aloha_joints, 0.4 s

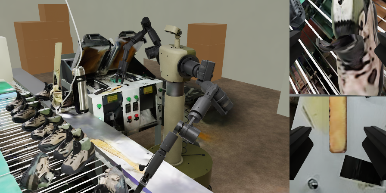R joints 76 41 -106 -108 144 34 -40, 302 -551 206, 33 20 -92, 53 -85 0, 55. L joints -12 18 53 -50 31 -27 -94, 593 833 133, 63 14 -77, -40 -79 -47, 75. Camera 863 1675 897, -32 -88 -34, -94 34 0
[-0.217, 0.319, 0.925, -0.874, 0.533, -0.469, -1.632, 0.97, 1.332, 0.707, -1.851, -1.888, 2.508, 0.591, -0.703, 0.71]

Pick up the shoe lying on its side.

[-0.157, 0.393, 0.943, -0.783, 0.429, -0.523, -1.686, 0.99, 1.332, 0.707, -1.851, -1.888, 2.508, 0.591, -0.703, 0.72]
